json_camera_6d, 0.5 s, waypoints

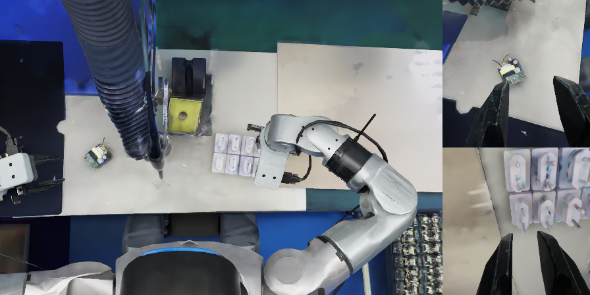R 92 -6 793, -8 11 99, -98 -21 -5, 19. L -304 42 713, 69 -12 72, 27 96 -9, 34. Camera 857, 8 -10 -99
{"right": {"position": [0.092, -0.006, 0.793], "rotation": [-0.203, 0.971, -0.124, -0.976, -0.211, -0.055], "gripper": 0.019}, "left": {"position": [-0.304, 0.042, 0.713], "rotation": [0.677, -0.255, -0.691, 0.267, 0.959, -0.093], "gripper": 0.034}}

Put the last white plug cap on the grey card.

{"right": {"position": [0.131, -0.005, 0.780], "rotation": [-0.205, 0.971, -0.123, -0.976, -0.213, -0.054], "gripper": 0.075}, "left": {"position": [-0.305, 0.042, 0.713], "rotation": [0.677, -0.255, -0.691, 0.267, 0.959, -0.093], "gripper": 0.082}}
